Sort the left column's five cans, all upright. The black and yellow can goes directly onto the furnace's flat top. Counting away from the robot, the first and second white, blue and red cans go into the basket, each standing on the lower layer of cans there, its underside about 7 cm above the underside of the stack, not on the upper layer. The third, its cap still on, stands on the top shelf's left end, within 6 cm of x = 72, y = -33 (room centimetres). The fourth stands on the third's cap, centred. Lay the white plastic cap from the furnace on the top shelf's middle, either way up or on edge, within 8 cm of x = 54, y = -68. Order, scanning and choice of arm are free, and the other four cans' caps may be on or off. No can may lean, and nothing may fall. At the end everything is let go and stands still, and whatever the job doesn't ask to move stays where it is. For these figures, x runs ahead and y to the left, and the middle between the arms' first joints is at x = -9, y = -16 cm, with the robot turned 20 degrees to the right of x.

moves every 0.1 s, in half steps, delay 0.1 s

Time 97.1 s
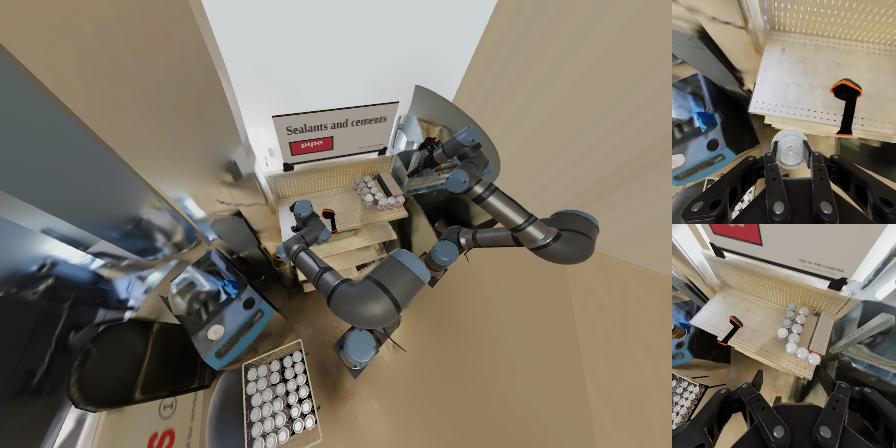C554 R597668448469587538577500563087 L447726392485594530589500545041

L301578375500468500490
L303586376500468500490
L306596378500468500490
L308602379500468500490
L312610380500468500490
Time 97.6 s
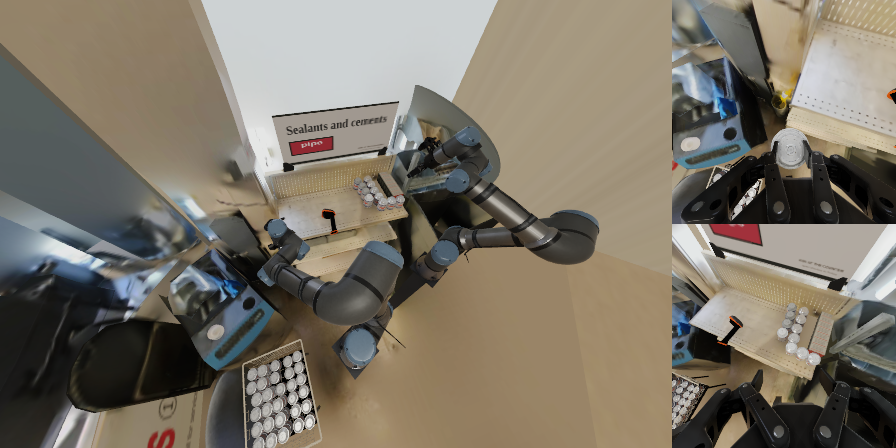C554 R597668448469587538577500563087 L417738374480594527581500559041

L316616383500468500490
L318624384500468500490
L319628386501468502490
L322632389501470502490
L324638391501470502490
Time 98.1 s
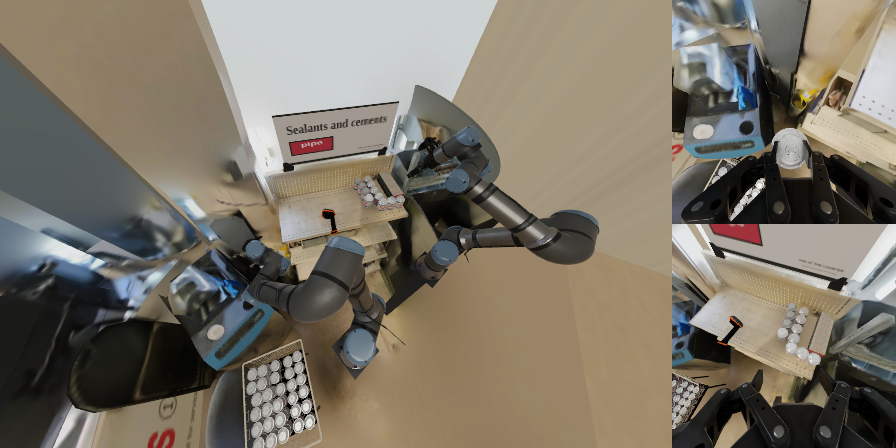C554 R597668448469587538577500563087 L390757357476594523570500572041

L326640390501470502490
L327642392500470500490
L327644392500470500490
L327644392500470500490
L329646392500470500490
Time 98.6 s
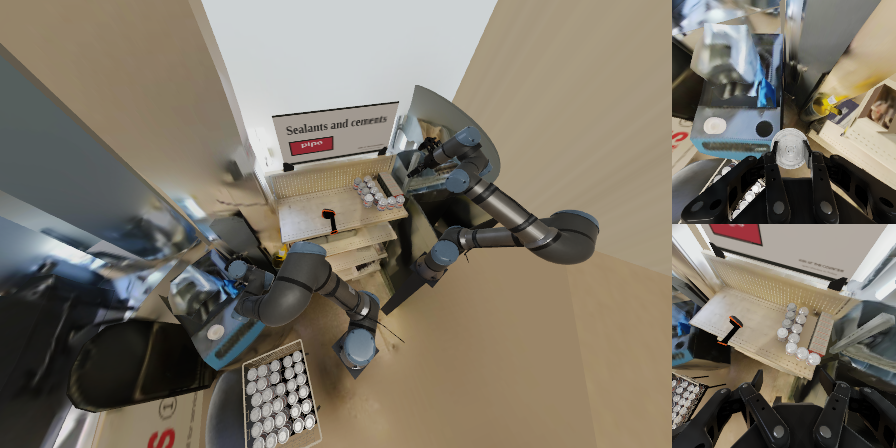C554 R597668448469587538577500563087 L364779341473594519558500581041

L329648392500468500490
L331650393500466500490
L334652394501462502490
L347646405501468502490
L360640411501474502490
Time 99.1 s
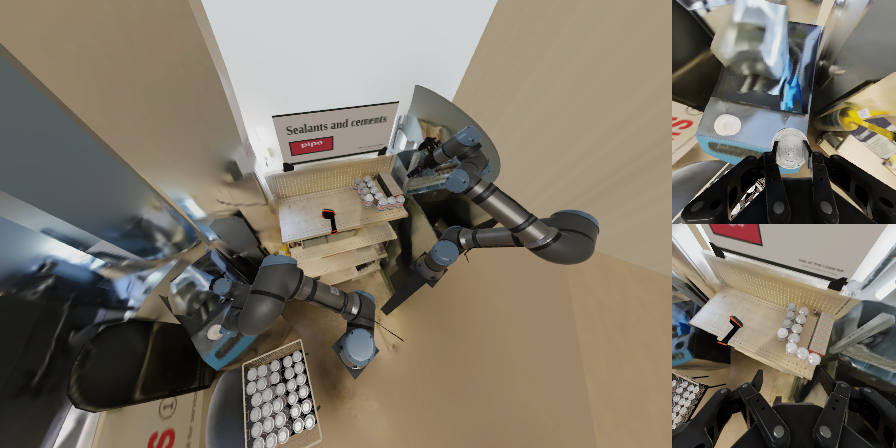C554 R597668448469587538577500563087 L339801326470594514543500590041

L385624426500484500490
L407612441500490500490
L435588457
L458568471
L474544483
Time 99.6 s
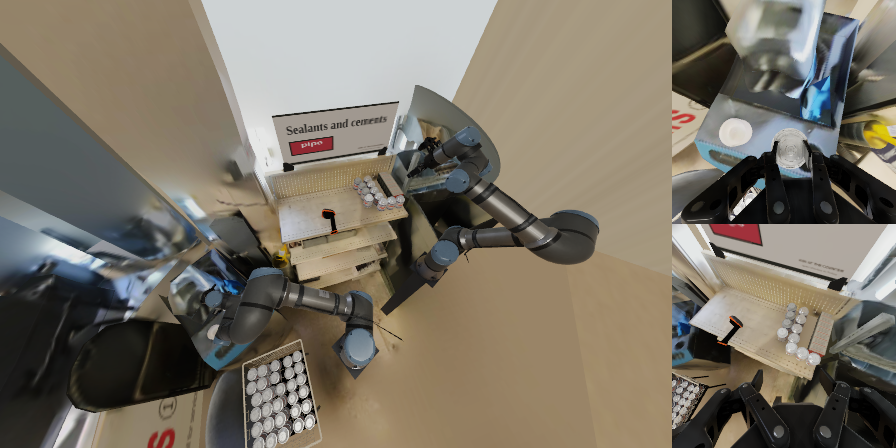C554 R597668448469587538577500563087 L324819317469594512536500593041

L484526490
L492512494
L494504495
L495500497
L497498497
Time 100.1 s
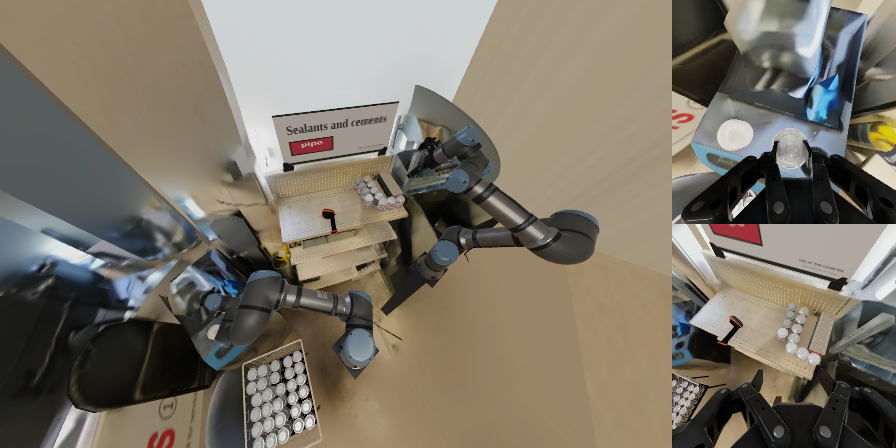C554 R597668448469587538577500563087 L322822316469594512536500593041

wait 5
L501512502
L501526502
L501550502
L501574502
L501578502
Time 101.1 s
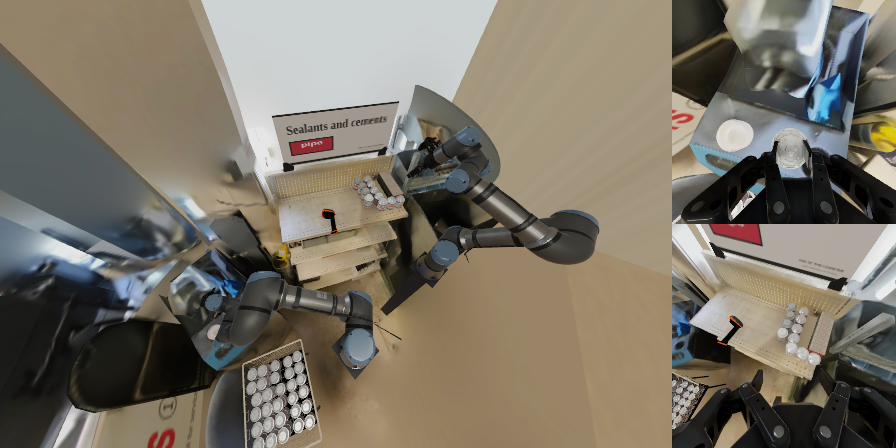C554 R597668448469587538577500563087 L322825315469594512536500593041

L501574502
L501562502
L501552502
L501536502
L501524502
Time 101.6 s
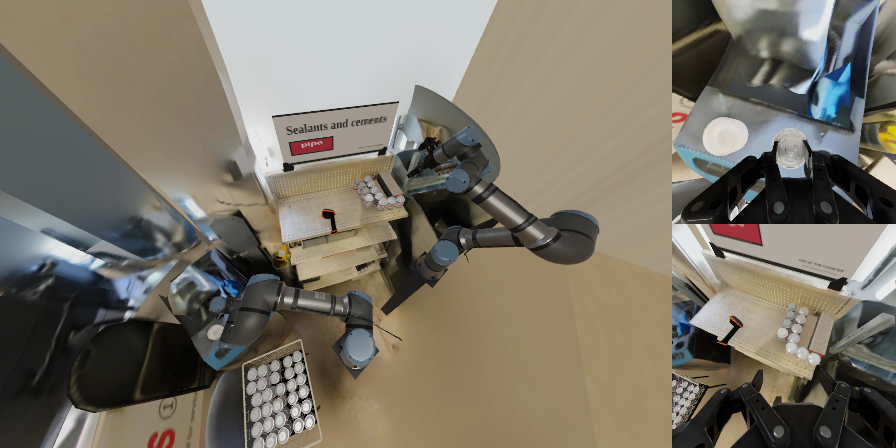C554 R597668448469587538577500563087 L322835315469594512536500593041

L501514502
L501508502
L501504502
hold
L502502501
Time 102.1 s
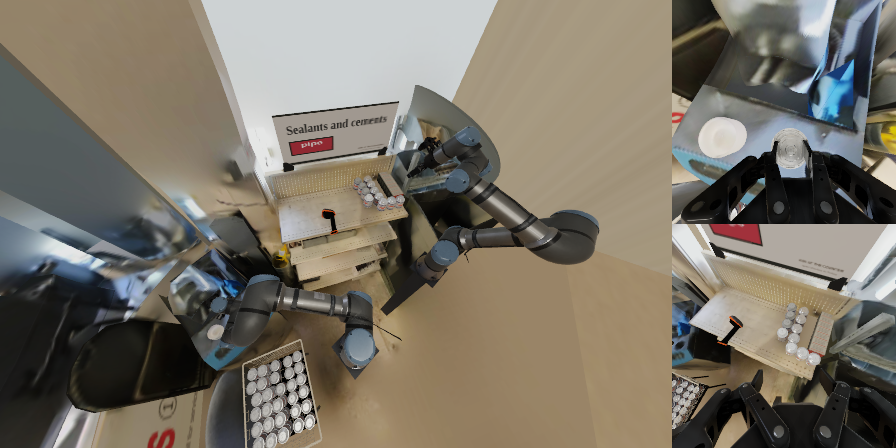C554 R597668448469587538577500563087 L322836315468594512536500593041

L504502501
L504502501
L504502501500500500519
L504502501500500500519
L504502501500500500519
L504502501500500500519
L504502501500500500516
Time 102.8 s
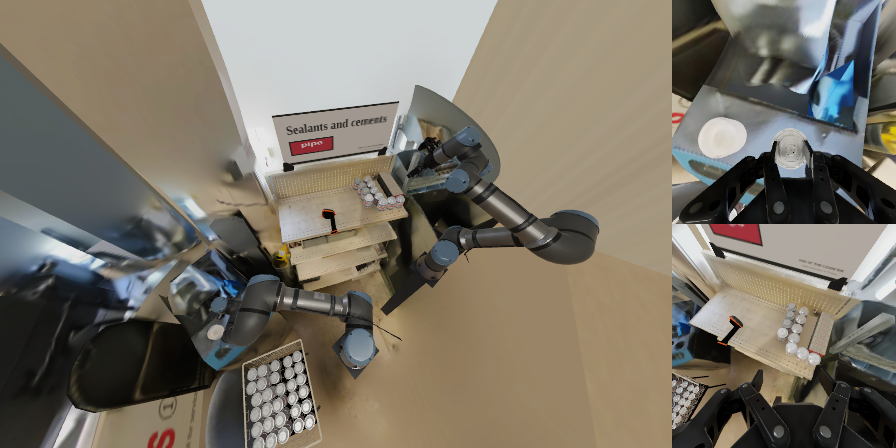C554 R597668448469587538577500563087 L322836315468594512536500593060

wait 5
L498496499
L498496499
L498496499
hold
hold
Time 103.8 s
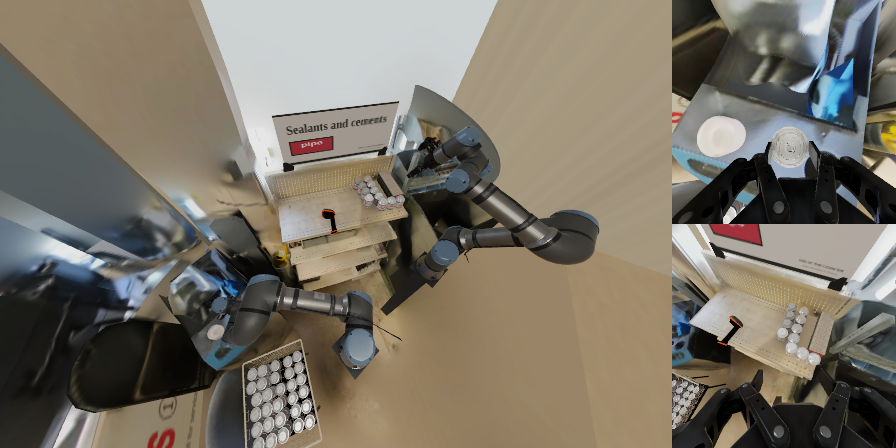C554 R597668448469587538577500563087 L322837315468594512536500593060

hold
L500490500
L500478500
L497454482
L495434464
L488432414502500501513
